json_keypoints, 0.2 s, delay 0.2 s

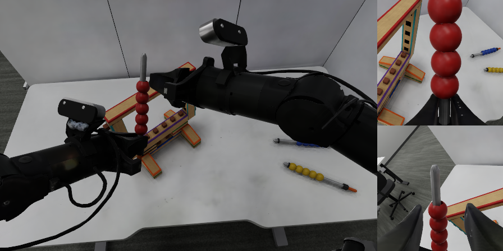R 272 34 418, 56 77 -30, 55 -62 -56, 37. L 220 95 316, 55 -61 -57, -57 -78 28, 10. Camera -3 8 704, 54 -2 -84, -5 -100 -1
{"right": {"points": [205.1, -59.0, 454.1, 256.4, 51.4, 434.0, 288.1, 15.9, 401.9]}, "left": {"points": [153.1, 168.4, 383.8, 211.2, 83.7, 319.9, 228.1, 106.8, 311.7]}}

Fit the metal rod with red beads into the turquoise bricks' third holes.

{"right": {"points": [205.1, -59.0, 454.1, 256.3, 51.5, 434.1, 288.1, 15.9, 401.8]}, "left": {"points": [154.7, 164.5, 381.1, 212.4, 83.1, 313.7, 223.7, 98.5, 307.7]}}
